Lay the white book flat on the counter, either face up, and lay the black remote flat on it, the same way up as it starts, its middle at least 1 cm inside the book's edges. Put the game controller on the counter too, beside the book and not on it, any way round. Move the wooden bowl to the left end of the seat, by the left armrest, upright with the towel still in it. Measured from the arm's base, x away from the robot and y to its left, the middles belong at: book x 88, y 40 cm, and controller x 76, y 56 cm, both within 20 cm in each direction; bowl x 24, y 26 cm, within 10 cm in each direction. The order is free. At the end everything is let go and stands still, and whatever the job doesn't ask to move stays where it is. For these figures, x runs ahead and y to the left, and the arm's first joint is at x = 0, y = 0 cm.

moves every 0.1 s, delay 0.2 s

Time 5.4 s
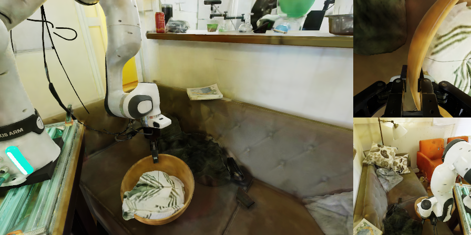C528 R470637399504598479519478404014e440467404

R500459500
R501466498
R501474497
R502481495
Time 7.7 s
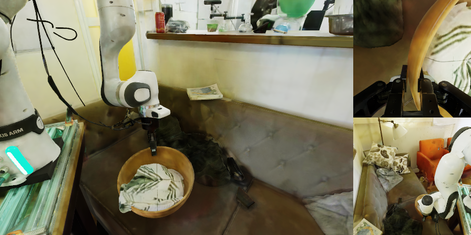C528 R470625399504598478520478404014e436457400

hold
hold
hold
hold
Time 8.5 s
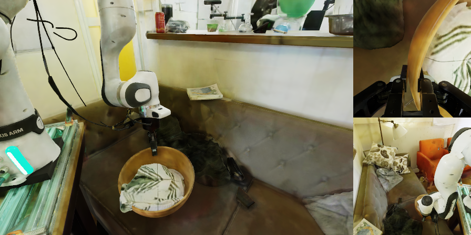C528 R469626400504598478519478404014e434457402

R451493559
R448492560
R448493559
R450493557
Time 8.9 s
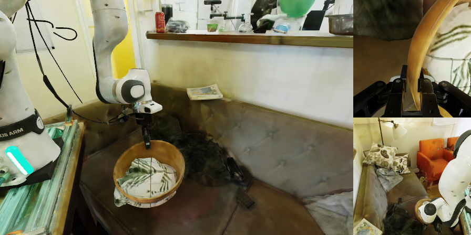C528 R459626414505598480520479404014e428457406

R452496556498502501490
R453499556498502501490
R453504556498502501490
R452509556498502501490
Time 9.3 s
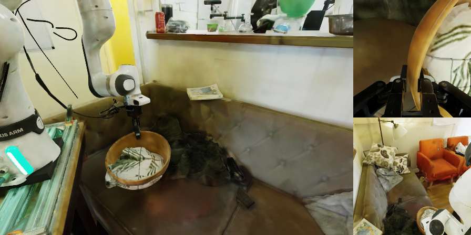C528 R444626432506598480520480404014e416458412

R454514552497502502490
R457518549497502502490
R467523537497502502490
R476526526498502501490
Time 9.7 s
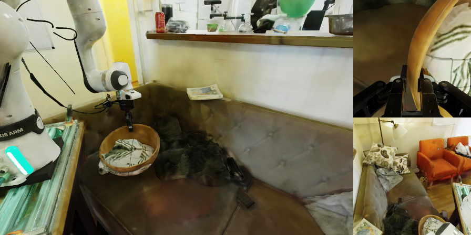C528 R431626450506598481520480404014e407460416

R486528513497501501490
R492527503497501502490
R494519499497502502490
R494511499498502502490
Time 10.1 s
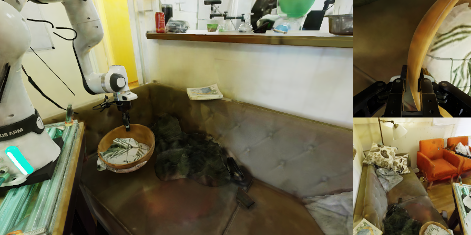C528 R425633458506598481520480404014e403467420

R494505499498502502490
R494501500498502502490
R494500499498502502490
R493500498498501502490
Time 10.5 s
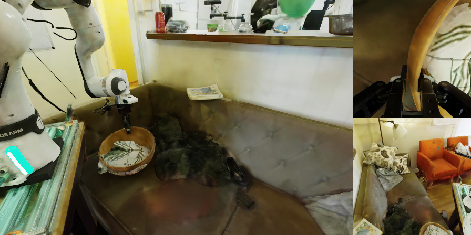C528 R425636458507598480520479404014e403471421

R493501498498501502490
R494501498
R496500499
hold
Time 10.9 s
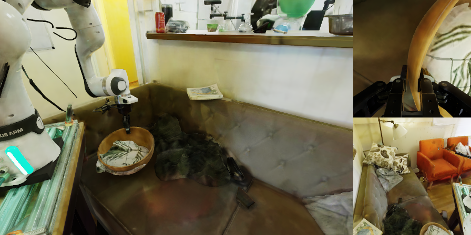C528 R424636458505598478518478404014e403471421

hold
hold
hold
hold
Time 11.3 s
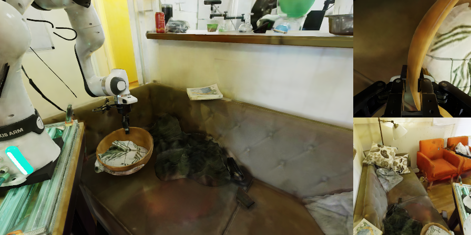C528 R423637458504597478518478404014e403471421

hold
hold
hold
R501500499500500500531
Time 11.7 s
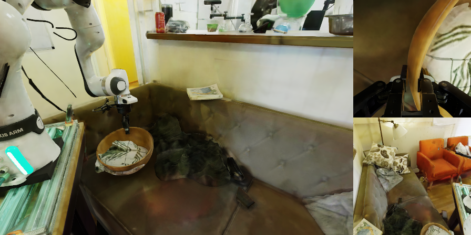C528 R423637458504597478519478404014e403471421

R501500499500500500531
R501500500500500500531
R501500501501500500523
R501501501501500500515
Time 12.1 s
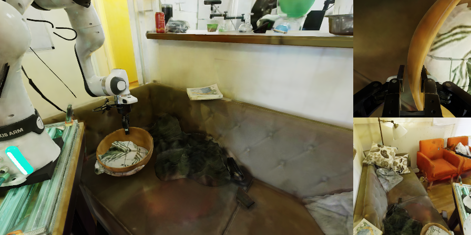C528 R423636458504597477519477405031e403471421

R500501500501500500506
hold
hold
hold
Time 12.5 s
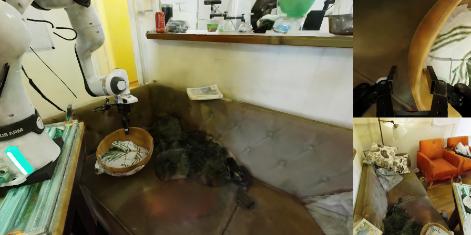C528 R423636458504597477519477405046e403471421

hold
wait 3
R499487503500500500505
R498472506500500500505
R500446511498496500513
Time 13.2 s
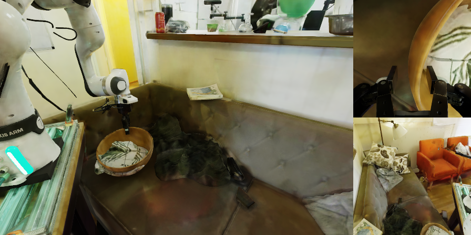C528 R423636458504597478519478404047e403470421

R503424512495493501509
R513420506488483501509
R523425500483475500500
R532441494480469500500
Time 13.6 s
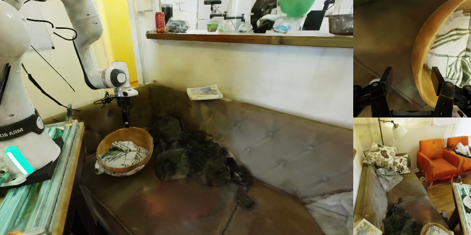C528 R424625462504597477523477405061e402463418

R538456493478467499500
R540466494477465499500
R541471496477465498500
R543472499478464496500
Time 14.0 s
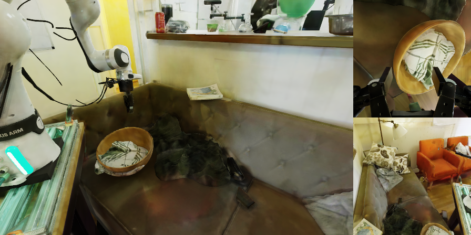C528 R433605461512591461553460425063e402454413

R546474502479463494500
R549477505481463490500
R550480507483463487500
R551484509487463483500
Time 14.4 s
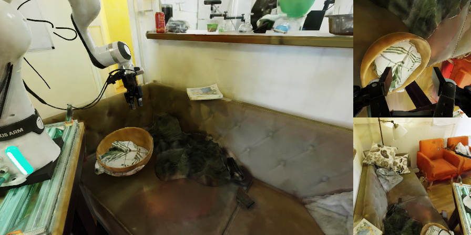C528 R444597459528583452573449454063e401454413

R552486511490463480500
R551490512495464477500
R549494513499465476500
R547498514504467474500
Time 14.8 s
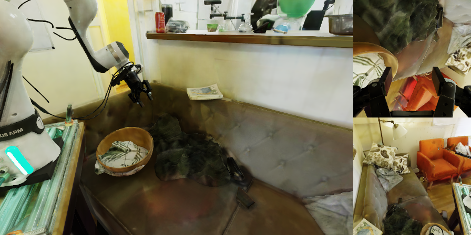C528 R459592461556571458575435489063e397455414

R545501515508468474500
R542503517512469473500
R540505519514470473500
R539506522515470473500
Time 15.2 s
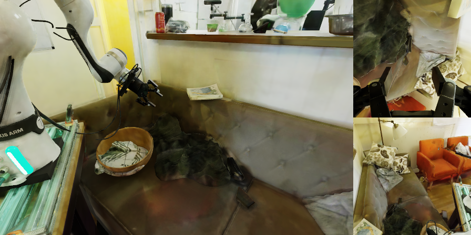C528 R475591463584553487554417512063e388459416

R538508525516470474500
R538509528517469474500
R538509530517468474500
R538508535516470476500
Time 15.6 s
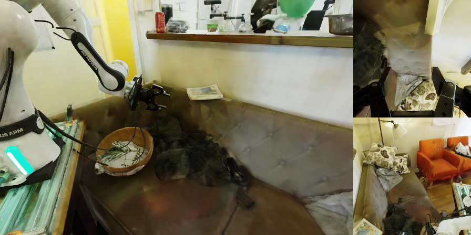C528 R487592465594530517528405512063e379473420

R536509538514471478500
R531508539511478486500
R527508539507484492500
R517506533505489497500
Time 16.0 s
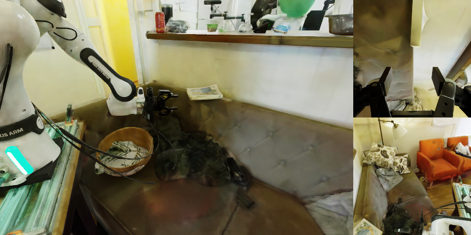C528 R499593468591504541503400504063e375491424

R509503528504492499500
R502502523504494500500
R499502519503495501500
R497502517503495501500
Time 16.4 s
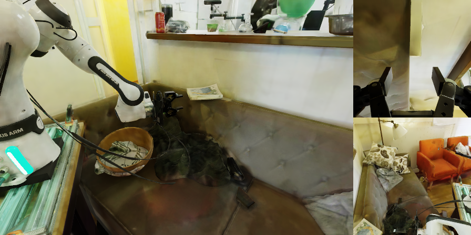C528 R504594472589501545499400503063e377499425

R498502515503495501500
R499502512502496501500
R500502508501497500500
R501502504
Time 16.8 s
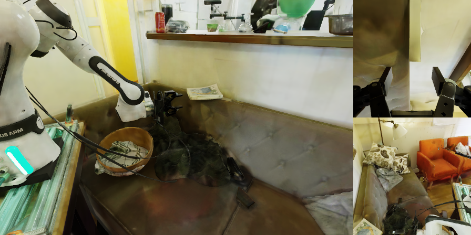C528 R503594476588501548500400501063e377500425

R501501501
hold
hold
hold
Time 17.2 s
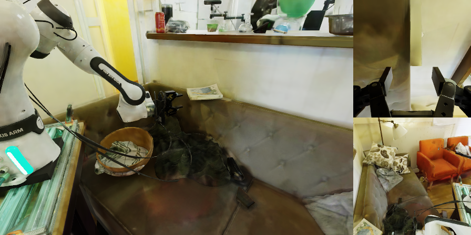C528 R504595477587500549500400500063e378501425

hold
R510499506
R521499513
R534499519500500500495
R544501523500501501495
R542503520499501501494e545504503
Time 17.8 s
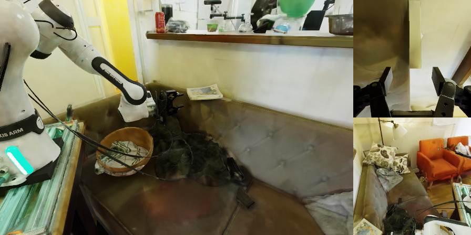C528 R507594480586499550499400499061e382501425

R535506518e541502502
R521507512497501501460
R508509508497502501460
R498509505497501501460
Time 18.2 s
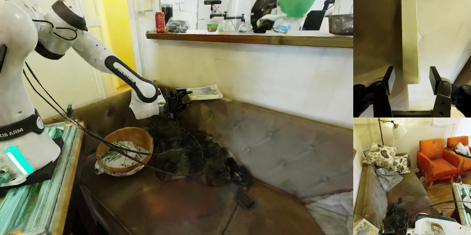C528 R518592484586498550499400497053e391502426

R494509504496501501460
R495508502497501501466
R496505502497501501472
R497505501498501501472
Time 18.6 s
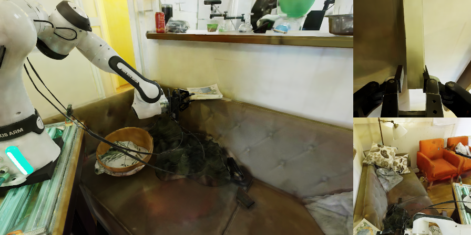C528 R520593485586498550500400498028e394502426

R497505501498501501472
R497505500
R498504500
R499503499
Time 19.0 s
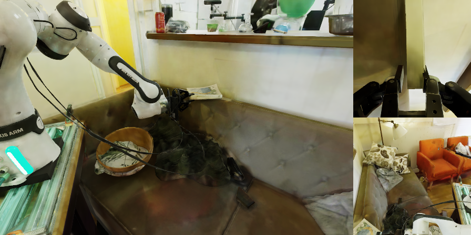C528 R519594486586499550499400499028e394503426

R499503499
R495494493
R491484488
R488479485
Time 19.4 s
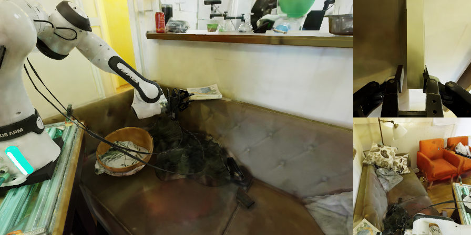C528 R519594486587499550499400500028e393502426

R486473482
R490474484
R495475488
R501476491503500498490
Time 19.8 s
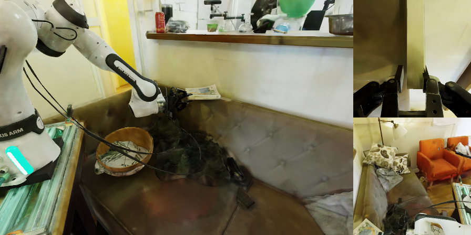C528 R516593484587502549501400502028e391500426

R504477493503500498490
R505477494503499498490
R505477495503499498490
R504479496504499498490
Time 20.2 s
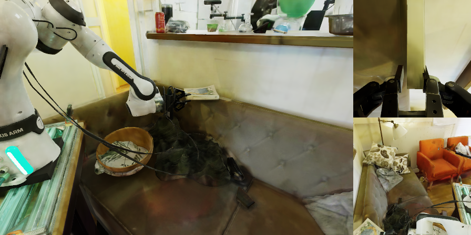C528 R514592482587503549502400503028e389497426

R502483498504499498490
R499490500503499498490
R498496501
R499500502
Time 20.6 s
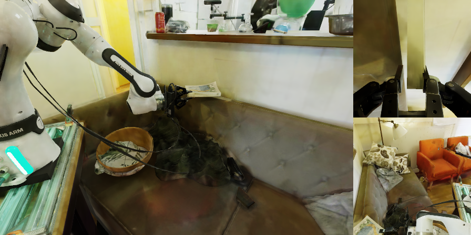C528 R516587481587501548501400501028e389495426

R500502502
R501502501
R502503501
R502503501
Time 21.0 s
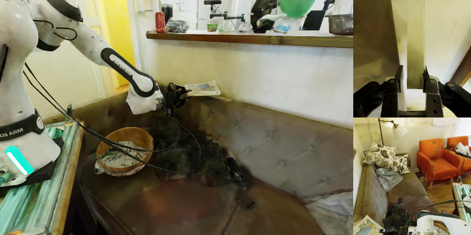C528 R515586481587500549500400500028e388495426

R502503501
R502503501
R502503501
R502503501
R501502501
R501502501
R501501501
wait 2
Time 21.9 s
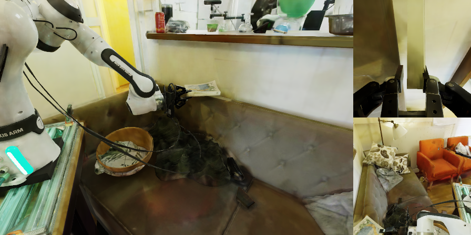C528 R515587481587500549500400500028e388495426

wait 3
R498487495
R496474490
R492449480
R487427472
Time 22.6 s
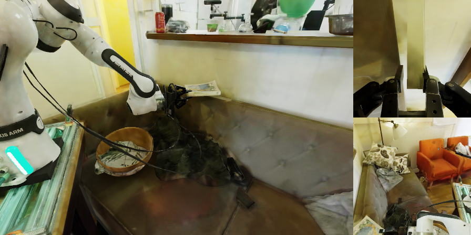C528 R516586481587499549500400500028e387493426

R483410466e472414481
R479404461e475401472
R479403460500502503490
R480404460500502504490
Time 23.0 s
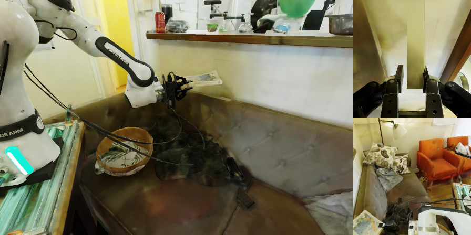C528 R515565477586497551496400500028e382481423

R482405463500502504490e494392443
R484408466500502505490e502393433
R487410469499503505490
R489412472498503506490
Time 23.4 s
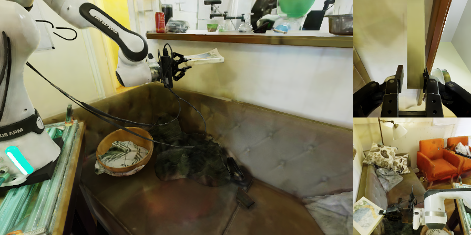C528 R513535470585494552494400498028e377458413

R497417483498503506490e525412413
R504424495497502507490e533426418
R523453518497501507490
R540477538497500507490
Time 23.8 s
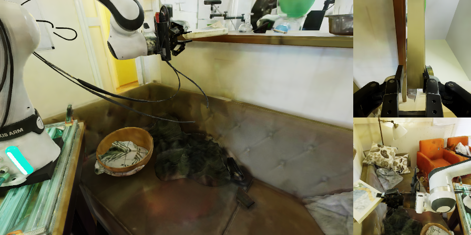C528 R514509466586492550493400497028e377439399

R553497555497499505490
R560507566497499503490e552536545
R558515570496499502490e549548551
R555521571495499502490
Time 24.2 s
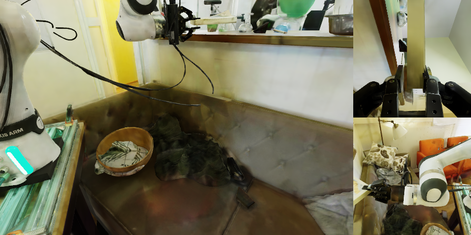C528 R525499475587496548497400496028e390434394

R545526562495499501490
R536529555495499501490
R522531541496499501490
R511530529496499501490
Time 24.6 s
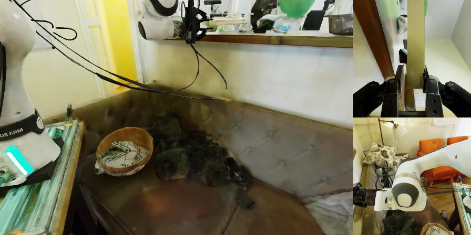C528 R543503492587496548498400496028e403446407

R503521519497499502490e510517509
R499513513497499502490e506508504
R498505509498500502490
R498501506
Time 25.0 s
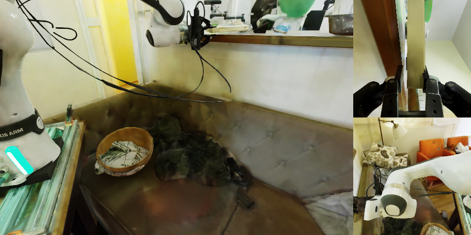C528 R546509498587497549497400498028e408455412

R497502505
R496503505497500502490
R496503504497500502490
R497502503
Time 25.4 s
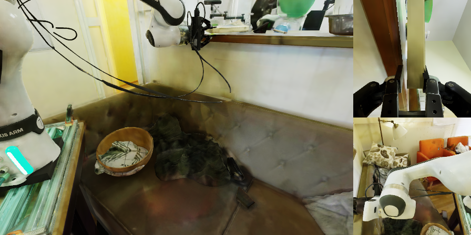C528 R547509499587497549498400498028e409455412

R499501501
hold
hold
hold
